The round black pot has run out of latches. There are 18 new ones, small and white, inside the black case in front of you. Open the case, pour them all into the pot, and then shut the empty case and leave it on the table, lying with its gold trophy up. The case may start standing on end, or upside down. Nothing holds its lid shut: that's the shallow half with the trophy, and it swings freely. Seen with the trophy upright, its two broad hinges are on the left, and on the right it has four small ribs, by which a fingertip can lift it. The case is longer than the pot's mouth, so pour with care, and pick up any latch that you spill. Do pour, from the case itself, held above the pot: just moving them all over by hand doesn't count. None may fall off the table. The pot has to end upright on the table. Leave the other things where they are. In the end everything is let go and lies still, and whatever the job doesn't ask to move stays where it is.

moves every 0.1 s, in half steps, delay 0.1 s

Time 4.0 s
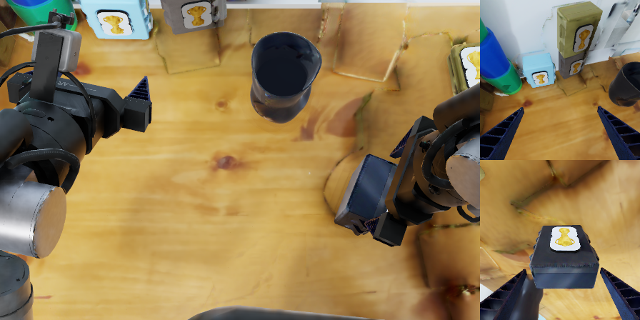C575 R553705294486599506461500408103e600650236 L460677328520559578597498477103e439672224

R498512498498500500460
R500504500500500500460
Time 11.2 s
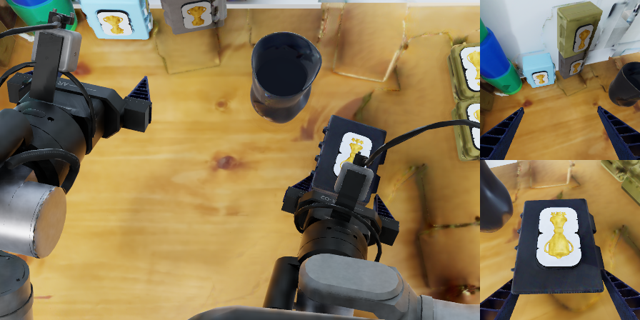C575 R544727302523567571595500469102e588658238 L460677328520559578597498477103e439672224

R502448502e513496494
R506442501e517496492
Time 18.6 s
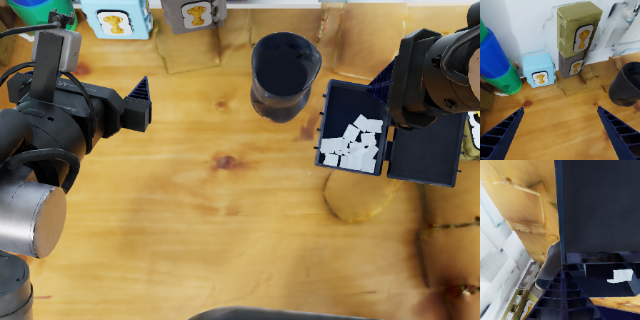C575 R548692329471591528486525404003e592646250 L460677328520559578597498477103e439672224

R461410527526472495497
R478446515514484498497
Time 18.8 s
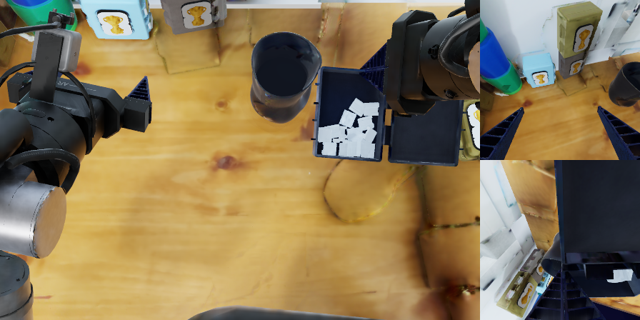C575 R544683332470589533496534406003e592644252 L460677328520559578597498477103e439672224

R495484505504496500497
hold
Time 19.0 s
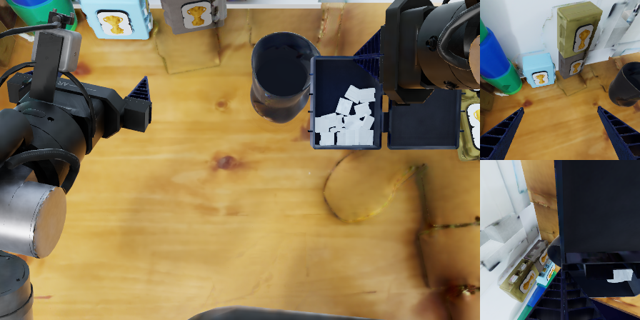C575 R541679333468588536500538407003e591642254 L460677328520559578597498477103e439672224

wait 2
R486488518516498500497
R470474534532498500497
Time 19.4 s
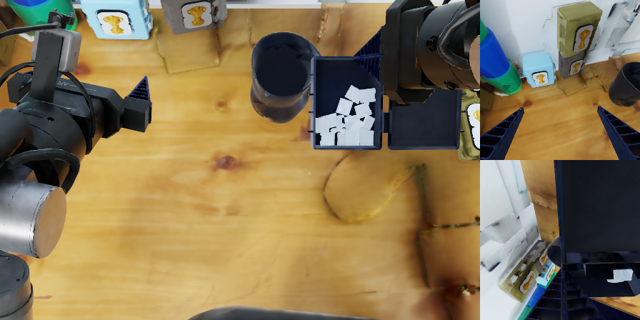C575 R541678334469587537500540408003e591643253 L460677328520559578597498477103e439672224

R458468537538496501497
R456470536536496502497
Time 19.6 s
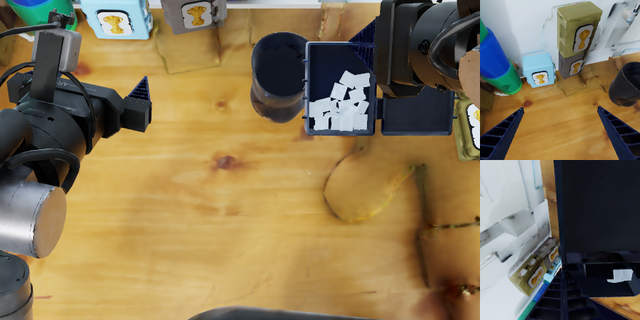C575 R538675338468582548501551414003e591645252 L460677328520559578597498477103e439672224

R458470537536496502497
R456468536538494501497
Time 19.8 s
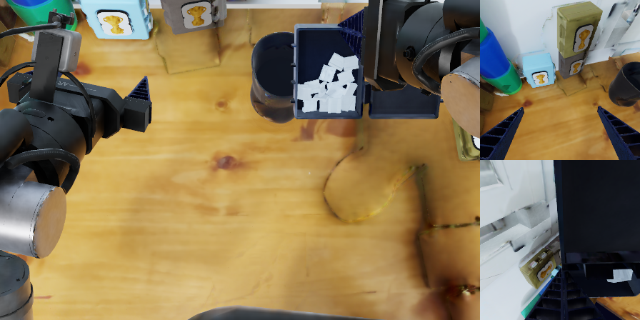C575 R535672342468574559502562422003e590647250 L460677328520559578597498477103e439672224

R458470535538496501497
R458472533536496502497
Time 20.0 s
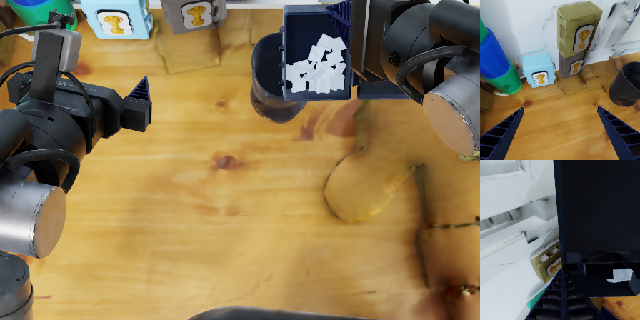C575 R531669346467565568503573432003e589650248 L460677328520559578597498477103e439672224

R463478527536496502497
R470480522537496504497e474540465
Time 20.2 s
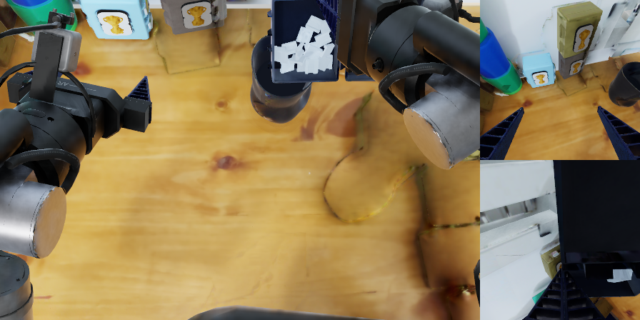C575 R527665350466555576503582442003e587653246 L460677328520559578597498477103e439672224

R479490511537498504497e474544453
R487494508537500504497
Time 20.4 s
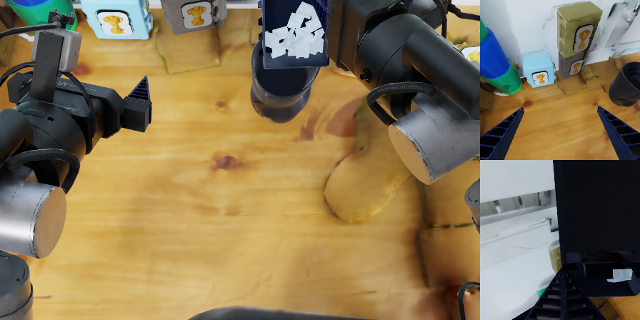C575 R524664352464544583503589454003e584657242 L460677328520559578597498477103e439672224

R492502501536500502497
R494504497537500504497
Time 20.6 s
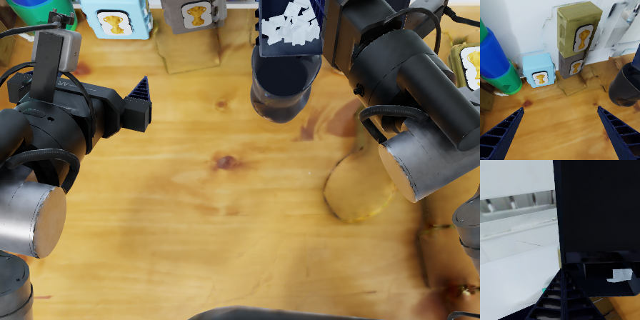C575 R523662353464531588503594467003e583661237 L460677328520559578597498477103e439672224

R497508490535500504497
R496508486535500504497
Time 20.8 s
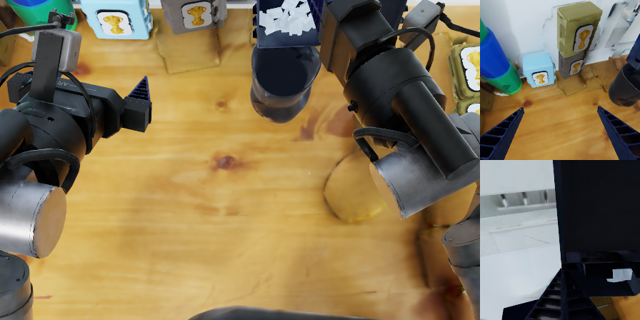C575 R523662353464518591502598481003e581664232 L460677328520559578597498477103e439672224

R498508480537500504497
R499510472536500502497
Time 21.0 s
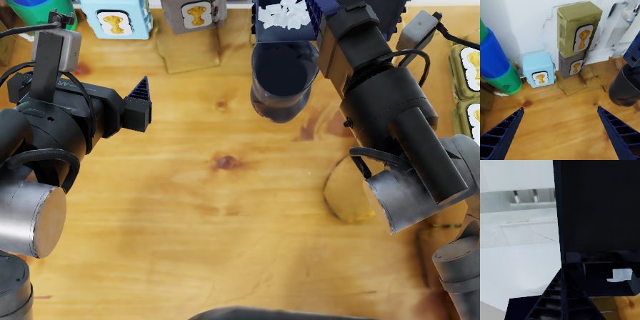C575 R523662352464505593501600495003e580666227 L460677328520559578597498477103e439672224

R502512466534500502497
R501508462537498504497
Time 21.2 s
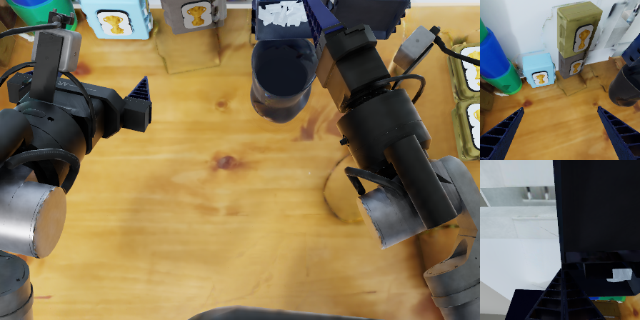C575 R523663349464492593500600508003e578667223 L460677328520559578597498477103e439672224

R501512460537500504497
R501514458534500502497
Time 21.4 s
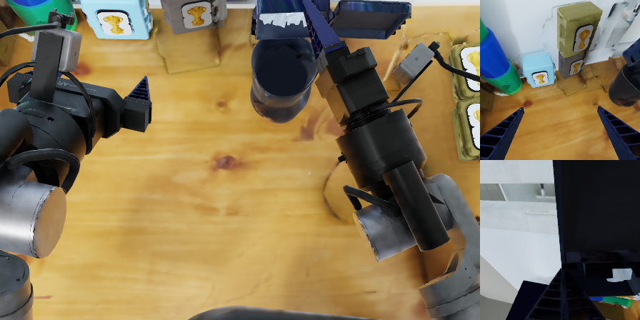C575 R523663345464479591499597523003e577668220 L460677328520559578597498477103e439672224

R501516456534500502497
R503516455536500502497
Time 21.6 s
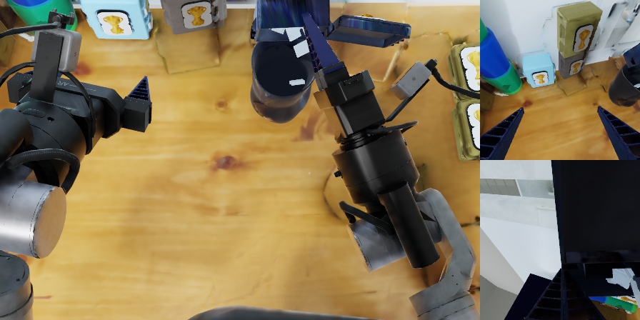C575 R523664340464466587498594535003e574669219 L460677328520559578597498477103e439672224

R499518458536500502497e478498535
R499514458537500504497e476494553
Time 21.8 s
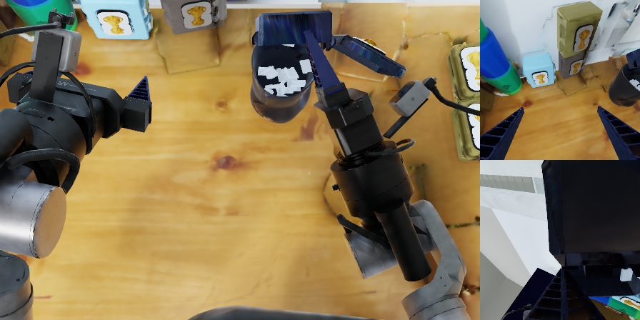C575 R524665335464454582498588548003e572669221 L460677328520559578597498477103e439672224

R497512476520498502497
R495508495
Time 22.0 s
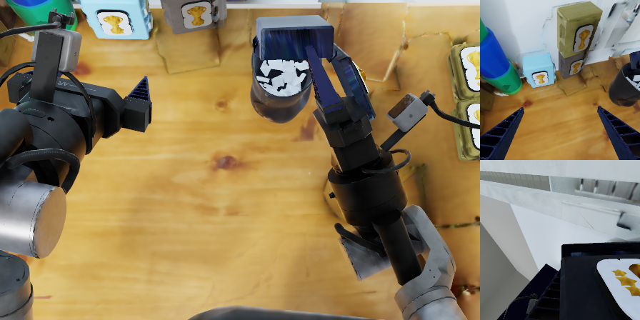C575 R524666331465445576497582558003e570669225 L460677328520559578597498477103e439672224

hold
hold
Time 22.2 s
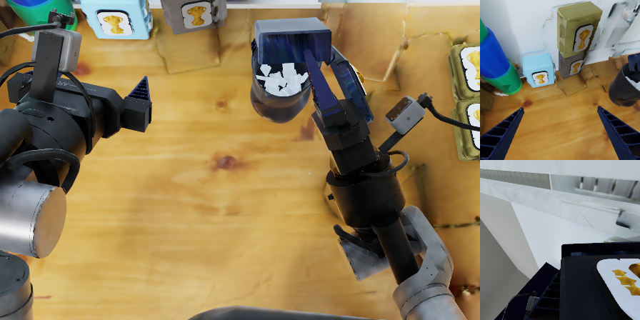C575 R524667331464445575497581558003e570669226 L460677328520559578597498477103e439672224

R499490522478500499497
R499482542453500498497
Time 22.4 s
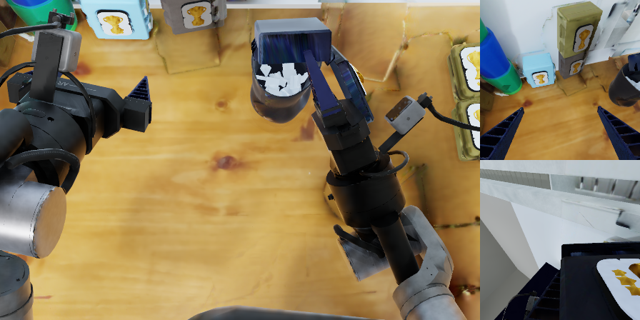C575 R523667332464448577497583555003e571669225 L460677328520559578597498477103e439672224

R501470540449500498497
R499466540449500498497
